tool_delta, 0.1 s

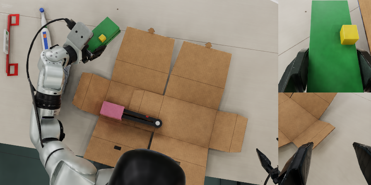R 321 795 39, -36 58 73, 90 0 44, 56. L -120 860 342, 58 58 58, 71 -1 -70, 52. Camera 922, 0 98 22, 100 0 0

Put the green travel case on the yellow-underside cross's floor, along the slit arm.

R500500500500500500501 L502500500500501500459
